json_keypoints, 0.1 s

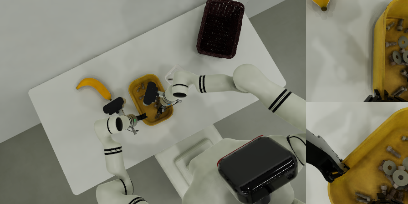R 321 61 28, -2 27 -96, 68 -70 -22, 0. L 318 158 49, -7 -29 -95, -8 -95 29, 9. Camera 273 122 1007, 9 -5 -99, -53 -85 0
{"right": {"points": [324.1, 27.8, 143.8, 314.6, 67.8, 30.6, 328.1, 53.7, 26.3]}, "left": {"points": [326.7, 192.9, 163.8, 316.6, 144.7, 53.4, 318.9, 172.2, 45.0]}}

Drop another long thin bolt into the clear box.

{"right": {"points": [323.4, 27.1, 143.6, 313.9, 66.4, 30.1, 327.5, 52.3, 25.9]}, "left": {"points": [326.9, 193.2, 163.7, 316.8, 146.7, 52.8, 318.8, 170.4, 45.5]}}
